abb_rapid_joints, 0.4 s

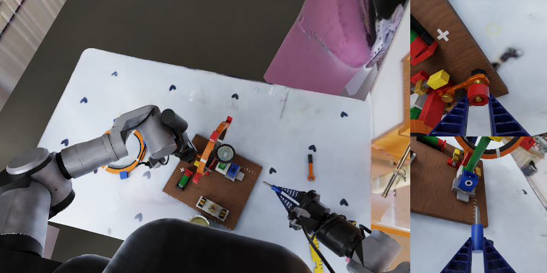R joints -42 -75 95 -92 132 35 62, 334 -203 89, 47 76 -44, 84 -24 50, 15. L joints -45 40 -49 -90 50 67 -96, 419 101 58, 19 -19 -96, 71 71 0, 25. Camera 140 -12 915, 36 8 -93, 23 -97 0
T_ROB_R: MoveAbsJ [-41.8,-74.7,95.1,-92.0,132.3,34.5,62.4], vmax, fine, tool0;
T_ROB_R: g_MoveTo 14.7;
T_ROB_L: MoveAbsJ [-44.8,39.5,-49.0,-90.2,50.4,67.1,-95.8], vmax, fine, tool0;
T_ROB_L: g_MoveTo 25.5;

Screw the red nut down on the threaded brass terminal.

T_ROB_R: g_MoveTo 0.0;
T_ROB_L: MoveAbsJ [-45.0,39.5,-49.0,-90.0,50.5,67.2,-95.7], vmax, fine, tool0;
T_ROB_L: g_MoveTo 40.5;
